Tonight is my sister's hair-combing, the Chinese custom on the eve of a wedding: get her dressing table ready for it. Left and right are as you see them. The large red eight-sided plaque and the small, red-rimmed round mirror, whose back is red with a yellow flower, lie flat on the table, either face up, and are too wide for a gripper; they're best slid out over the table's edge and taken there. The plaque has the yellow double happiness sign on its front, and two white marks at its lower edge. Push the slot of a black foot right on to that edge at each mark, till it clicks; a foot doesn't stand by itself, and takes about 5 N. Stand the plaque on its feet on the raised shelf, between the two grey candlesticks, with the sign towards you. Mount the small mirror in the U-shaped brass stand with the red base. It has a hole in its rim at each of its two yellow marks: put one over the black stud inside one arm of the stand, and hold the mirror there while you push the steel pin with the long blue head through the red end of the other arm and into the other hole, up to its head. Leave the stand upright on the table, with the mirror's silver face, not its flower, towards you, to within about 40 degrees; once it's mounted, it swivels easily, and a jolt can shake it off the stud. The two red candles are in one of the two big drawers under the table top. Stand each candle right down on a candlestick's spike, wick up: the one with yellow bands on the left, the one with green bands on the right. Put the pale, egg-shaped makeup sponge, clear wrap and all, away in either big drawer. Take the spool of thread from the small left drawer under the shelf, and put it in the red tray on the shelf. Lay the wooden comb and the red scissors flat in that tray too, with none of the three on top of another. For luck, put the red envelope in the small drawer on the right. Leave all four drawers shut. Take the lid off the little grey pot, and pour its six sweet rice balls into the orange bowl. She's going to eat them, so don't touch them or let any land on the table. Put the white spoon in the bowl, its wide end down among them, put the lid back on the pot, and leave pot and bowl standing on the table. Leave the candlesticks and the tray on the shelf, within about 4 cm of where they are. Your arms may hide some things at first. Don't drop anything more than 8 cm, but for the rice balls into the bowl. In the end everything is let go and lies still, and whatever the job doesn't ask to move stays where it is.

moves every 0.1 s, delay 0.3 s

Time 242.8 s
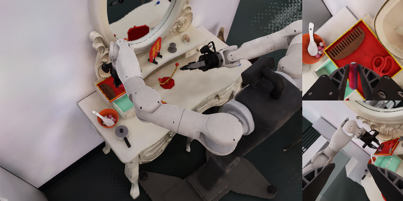C558 R540735441407491465472580553074e671708469 L457773443482598500502500600018e499704372

hold
L500502500
L500505500
L500507499
L499506499
L499505499
L499505499
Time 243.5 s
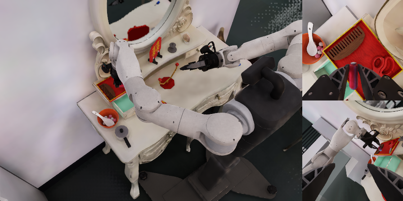C558 R540735441407491465472580553074e671708469 L457774443482598501502500600018e499705373

L499504500
L499504499
L499505499
L499506499
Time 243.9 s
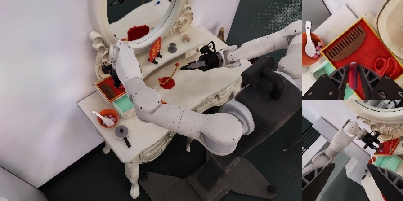C558 R540735441407491465472580553074e671708469 L457776443482598501502500600019e499706373

L499505499
L500505500
L500505499
L499505499
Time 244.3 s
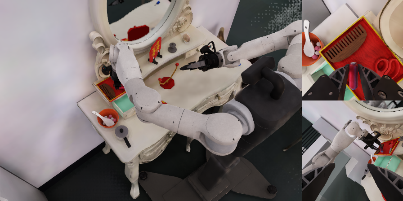C558 R540735441407491465472580553074e671708469 L456778443482598501502500600019e499706373

L499504499e501507501
L499503499500500500514e501507500
L501502500500500499511
L500500500500500500509
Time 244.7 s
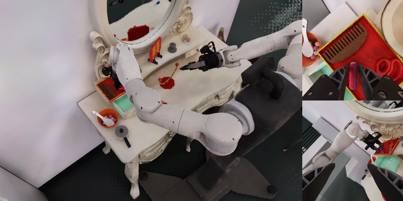C558 R540735441407491465472580553074e671708469 L456780443482598501502500600019e499707373

hold
hold
hold
hold
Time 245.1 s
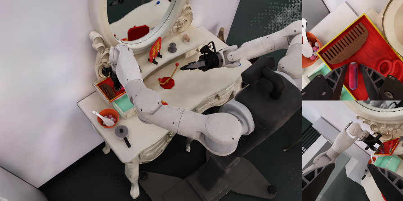C558 R540735441407491465472580553074e671708469 L456780443482598501502500600028e499709373

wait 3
L500482500500500500472
L500465500500500500472
L499471503501501500482
L500491502500501500482
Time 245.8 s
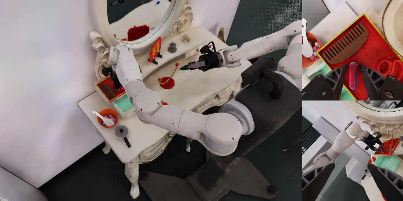C558 R540735441407491465472580553074e671708469 L456780443482598501502500600028e499709373

L501500500500500500482
hold
hold
hold
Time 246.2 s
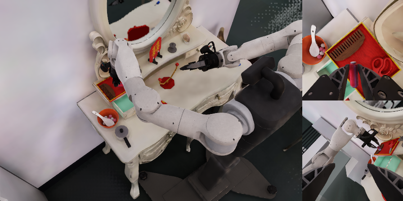C558 R540735441407491465472580553074e671708469 L456772443482598500502500600018e499705373

hold
L498501499e500500500
L495501495498501503490e499500498
L490500490496501508490e497499494
L487500487495502512490e496499491
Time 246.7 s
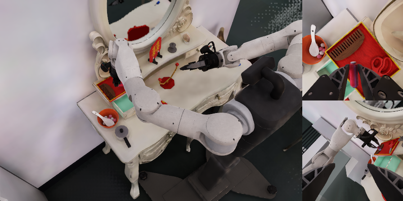C558 R540735441407491465472580553074e671708469 L456772443482598501502500600018e498705372

L484499485494504515490e494498487
L482499483494505518490e493498484
L483498482494507520490e493497481
L486499481494509520490e493497479
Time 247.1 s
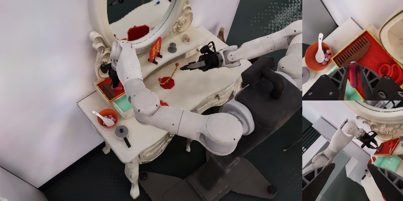C558 R540735441407491465472580553074e671708469 L452772439472596496503505600018e497705370

L491499483495510521490e493497478
L496500484496512521490e493498476
L504501486497514519490e494498474
L512504488499516516490e495497473
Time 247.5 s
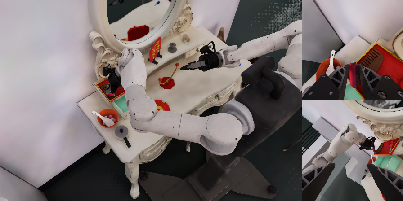C558 R540735441407491465472580553074e671708469 L444771431446584492509515598018e495704362

L521506490501518514490e496497472
L530507491502518511490e497498472
L539508492504518508490e498499474
L546507493506518505490e499498474
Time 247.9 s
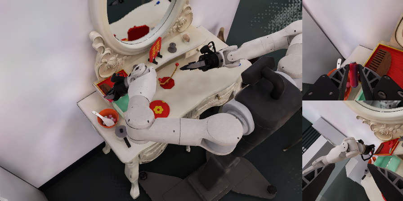C558 R540735441407491465472580553074e671708469 L444772424422562504523524594018e492703350

L551507493507518502490e500498475
L554504494508516499490e501499476
L554502493508514497490e502500478
L551499494508513496490e502499481
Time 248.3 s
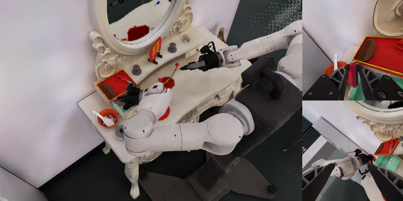C558 R540735441407491465472580553075e671708469 L460775420419551528543521588018e492703339

L546497494507511496490e502499484
L538494496507508496490e502500487
L528495497505505496490e502500491
L517497498503503498490e501500495
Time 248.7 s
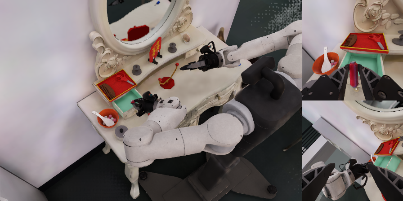C558 R540735441407491465472580553074e671708469 L480775418428549549560509579018e492703331

L507498500e500500498
hold
hold
hold
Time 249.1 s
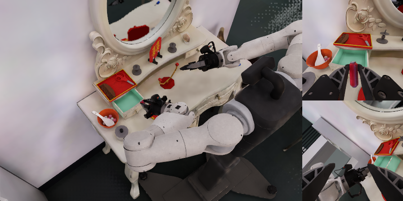C558 R540735441407491465472580553074e671708469 L490773417433548557566502575018e493703327

hold
L500508502499501499490e499500503
L501527506499505497490e498499512
L500546509498508496490e496498523
L494551507497509497490e497498529
L490543505498509499490e498497528
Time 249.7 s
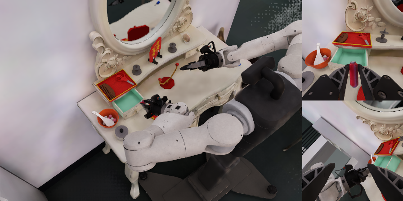C558 R540735441407491465472580553074e671708469 L491776418435549558567501574018e493703329

L490527502499506501490e499498519
L494510501500503502490e500500509
L498502501
L499502499
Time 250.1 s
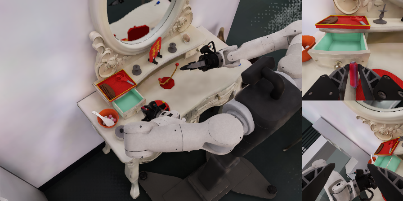C558 R540735441407491465472580553074e671708469 L490794420445554564576499565018e491702338

L499502499
L499502499
L499502499
L500502499
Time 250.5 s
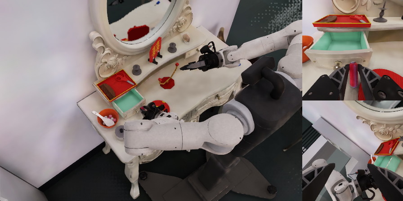C558 R540735441407491465472580553075e671708469 L489795421446552566577500564018e491702340

L500502499
L500502499
L496502503
L492502508
L489501511
L489500511
L489500512
L489499512
L492499508
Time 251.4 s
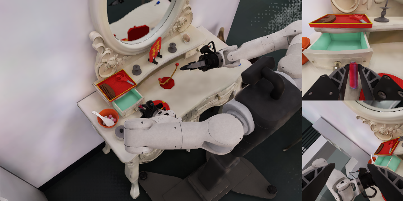C558 R540735441407491465472580553074e671708469 L486796424446553565577500564018e491702341

L492499509
L491499512
L490499513
L491499512
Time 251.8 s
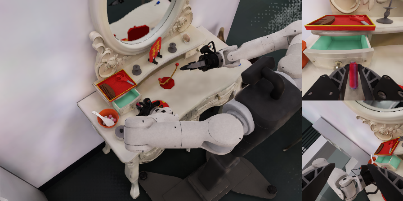C558 R540735441407491465472580553074e671708469 L483796428446553565577500564018e491702343

L491499512
L491498511
L492498510
L493498509
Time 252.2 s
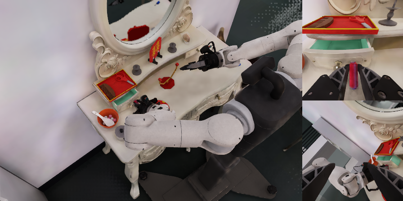C558 R540735441407491465472580553074e671708469 L480796431446553565577500564018e491702345

L494498509
L494499508
L494499508
L495498507
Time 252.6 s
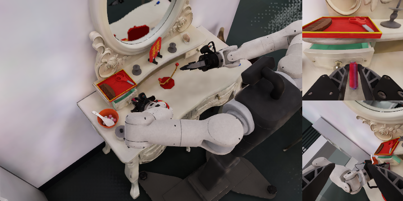C558 R540735441407491465472580553074e671708469 L477796435446553565577500564018e492702347

L496498506
L496498506
L496499506
L496499505
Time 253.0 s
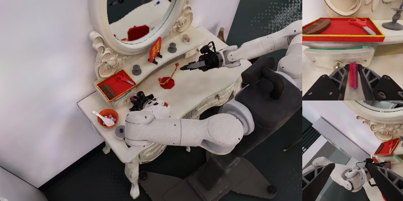C558 R540735441407491465472580553074e671708469 L475796437446553565577500564018e492702348

L497498505
L497498505
L496499506
L496499506
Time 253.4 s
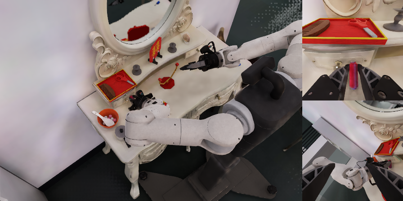C558 R540735441407491465472580553075e671708469 L473796439446553565577500564018e492702349

L496498506
L497498505
L497499505
L498499504
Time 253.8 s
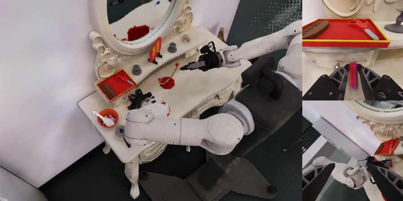C558 R540735441407491465472580553075e671708469 L472796440446553565577500564018e492703350

L498498504
L498498504
L498498504
L498498504
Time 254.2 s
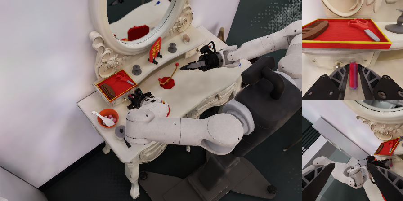C558 R540735441407491465472580553075e671708469 L472796441446553565577500564018e492703350

L498498504
L498498503
L498498503
L498498503
L497498504
L497498505
L496498506
L500500500500500500490
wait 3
L509485489
L518471478499501500490
L517475484496509501490
L510486494493516502490
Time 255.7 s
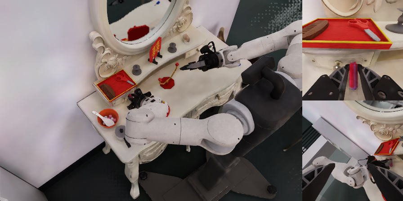C558 R540735441407491465472580553075e671708469 L472796440445554564577500564018e492702349

L501491496492516503490
L499491498492516503490
L499491499492516503490
L497490499492516504490
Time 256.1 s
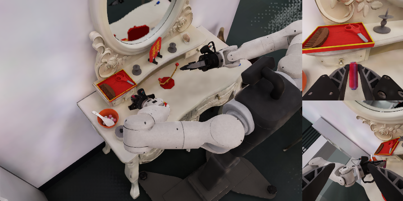C558 R540735441407491465472580553075e671708469 L477788435454558568585507552018e492695339

L496489499492516504490
L496489499493516504490
L495488499493516504490
L495488499492516504490
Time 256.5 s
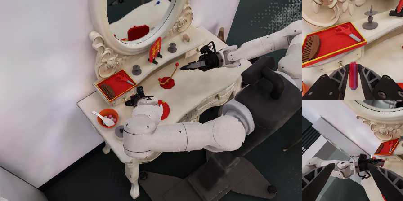C558 R540735441407491465472580553075e671708469 L477786434467564569594514531018e493689334

L493486501492516505490
L494486501492517505490
L492486501493516505490
L491487502492516505490
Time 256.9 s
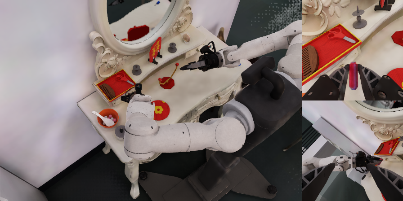C558 R540735441407491465472580553075e671708469 L477782433482572567598522502018e494683332

L491487503492516505490
L490486505492516505490
L491487505492516505490
L490487506492516505490
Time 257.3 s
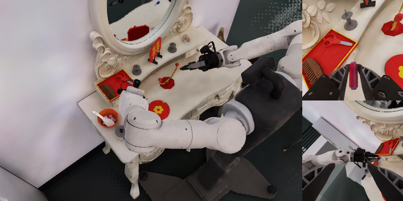C558 R540735441407491465472580553075e671708469 L475778433493578562594526479018e495677334

L490489506492516505490
L490490506492516505490
L492493507492516505490
L492494508492516505490
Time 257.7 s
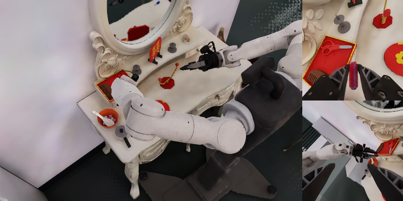C558 R540735441407491465472580553075e671708469 L472773435503586551583527451018e497672343

L494497506496509503490
L494498506496509503490
L496500506494513503490
L496498507496510503490
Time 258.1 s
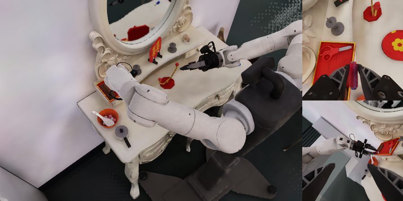C558 R540735441407491465472580553075e671708469 L470771437508591540568525431018e499670353

L495499505496509503490
L497501505495511502490
L496500507495511502490
L496500506495510503490
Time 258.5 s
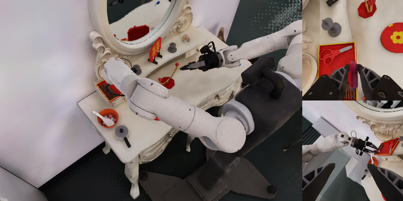C558 R540735441407491465472580553075e671708469 L468771439510594533556522420018e500671360

L497499506496510503490
L498500506496510502490
L497500504497507502490
L498500505497508502490
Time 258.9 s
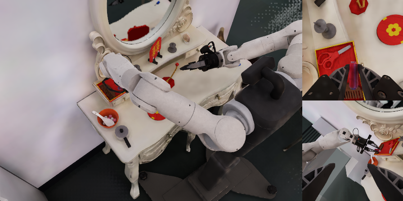C558 R540735441407491465472580553075e671708469 L467771441511597524543517411018e502673367

L499500505496511502490
L499500506495512502490
L498499504497506501490
L498500504497508502490
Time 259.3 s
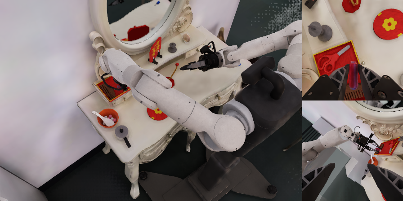C558 R540735441407491465472580553075e671708469 L467772442512598517530513406018e503676372

L500500504495512502490
L501500505496511502490
L499500505496512502490
L500500504494516502490
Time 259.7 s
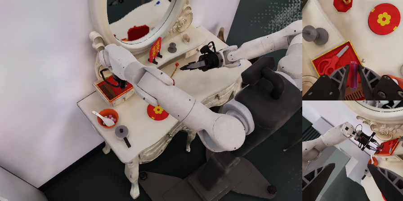C558 R540735441407491465472580553075e671708469 L466772443511599511519508402018e504679377

L501500505496510501490
L499499503
hold
hold
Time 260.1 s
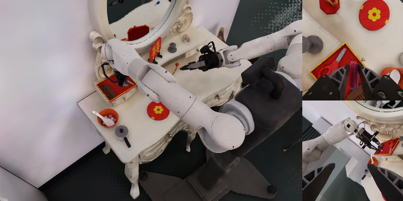C558 R540735441407491465472580553075e671708469 L467772444510599500498500400018e507685384

hold
L500502501
L500505500
L500506500
L500506499
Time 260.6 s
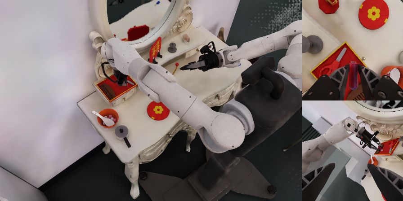C558 R540735441407491465472580553075e671708469 L466772445510600499497499400018e507686385

L499506499
L499505499
L499504499
L499503499
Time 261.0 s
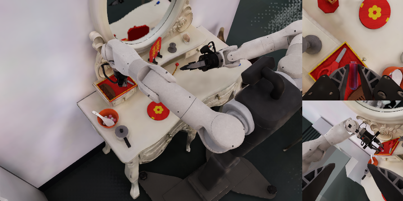C558 R540735441407491465472580553075e671708469 L467775445510599500497500400018e507687385

L499504499
L499505499
L499506499
L499505500
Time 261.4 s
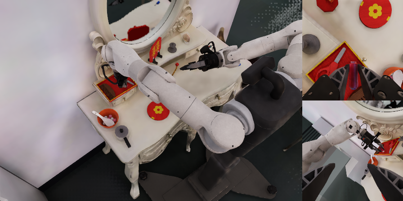C558 R540735441407491465472580553075e671708469 L466776445510599500497500400018e507688385

L499505499
L499504499
L499504499
L499503499500500500514
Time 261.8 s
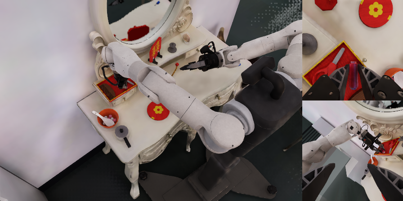C558 R540735441407491465472580553075e671708469 L466778444510599499497500400018e507689385

L499501499500500501511
L499501499500500501509
hold
hold
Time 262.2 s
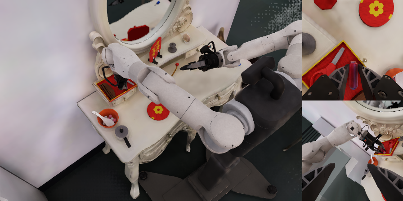C558 R540735441407491465472580553075e671708469 L466780444510599500497500400024e507690385

hold
hold
hold
hold
hold
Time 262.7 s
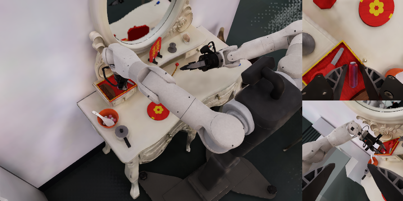C558 R540735441407491465472580553075e671708469 L466780444510600500497500400028e507690385

R500498500500500500466
R500497500500500500466
R500497500500500500478
R500498500500500500495
hold
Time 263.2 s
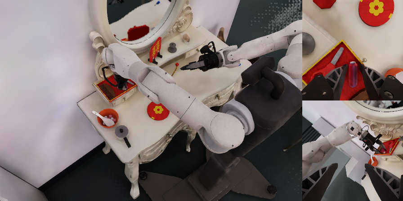C558 R540735440407491465472580553054e671708469 L466780444509600500497500400028e507690385

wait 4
R501506501501501498500e501500499
R506524502503503495500e505502497
R514547501506507490500e510505494
R523569501508510485500e515506490
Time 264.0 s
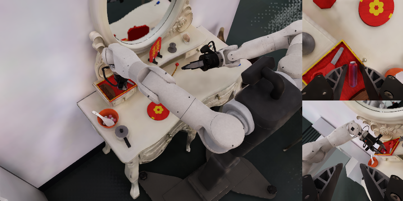C558 R540735441407491465473580553041e672708469 L466780444509600500497500400028e507690385

R534579499509512482500e519506487
R544583498509514481500e521505485
R554579494509514481500e523502483
R562571490509514481500e523499482
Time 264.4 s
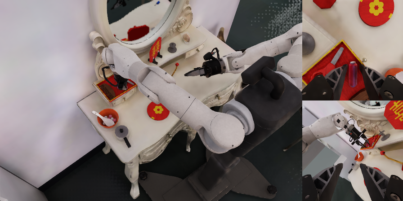C558 R546755442403509476491576565041e677709466 L466780444509600500497500400028e507690385

R566558488508514482500e523495482
R565545486507513484500e521492483
R561532485506512486500e518491484
R555521485504511489500e515489486
